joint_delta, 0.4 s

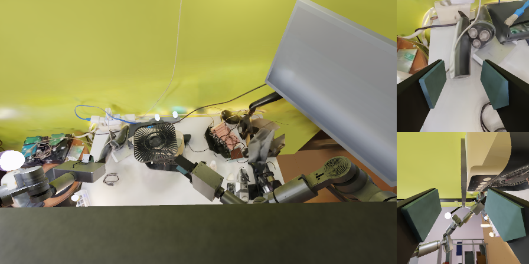R joints 138 -90 -48 73 -66 -70 51, 320 62 244, 61 79 0, 0 0 -100, 55. L joints -85 -46 138 -96 -154 -33 103, 416 450 64, 71 -8 -70, -11 -99 0, 47. Torso joints 15. Base. Camera 75 0 836, 53 0 -85, -1 -100 -1

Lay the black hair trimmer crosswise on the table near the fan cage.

R503530504573497480452515 L500500500500500500500499 B500500500
